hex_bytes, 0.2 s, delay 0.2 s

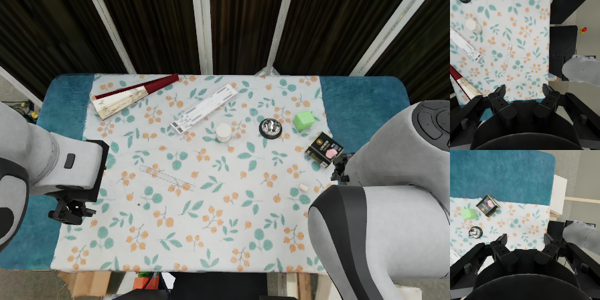R 258 533 103, 12 99 -2, 8 -3 -100, 85. L -257 507 117, 2 100 1, -5 1 -100, 85. Camera 820, 1 93 37, 100 -1 0

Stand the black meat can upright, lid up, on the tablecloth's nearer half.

8C96DE92871A973426006800800800800800800003
